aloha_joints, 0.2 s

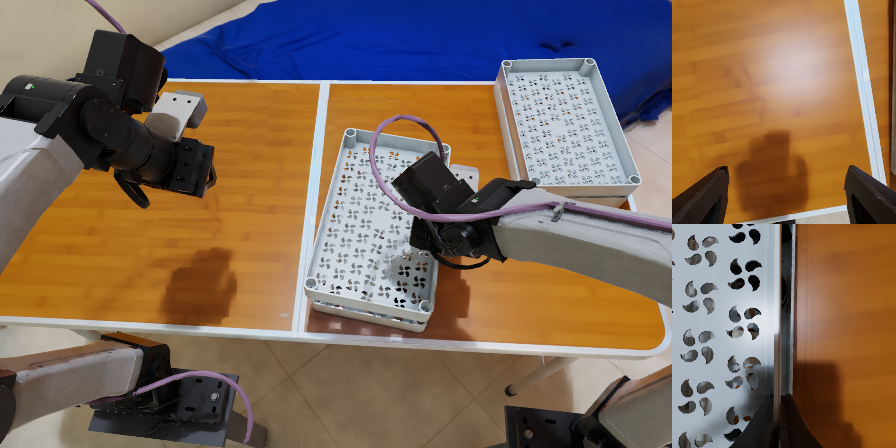R joints 47 94 56 -31 21 49, 284 -96 94, 49 0 -87, -10 -99 -6, 2. L joints -8 69 68 -66 0 0, 265 274 229, 40 -5 -92, -13 -99 0, 60. Camera -78 0 731, 49 10 -87, 11 -99 -5
[-0.144, 1.201, 1.195, -1.151, -0.006, -0.007, 0.67, 0.815, 1.632, 0.977, -0.548, 0.366, 0.859, 0.02]

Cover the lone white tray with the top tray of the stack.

[-0.144, 1.201, 1.195, -1.151, -0.006, -0.007, 0.67, 0.820, 1.671, 0.964, -0.520, 0.438, 0.856, 0.00]
